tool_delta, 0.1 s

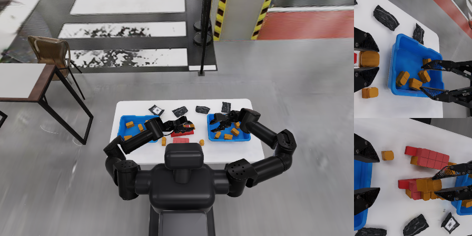R 224 1228 661, -52 85 13, -8 -20 98, 44. L 77 1227 672, 71 61 34, 25 22 -94, 25. Camera 1437, -2 86 52, 100 2 0

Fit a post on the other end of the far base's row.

R467498497497495515501 L482478514490488497475
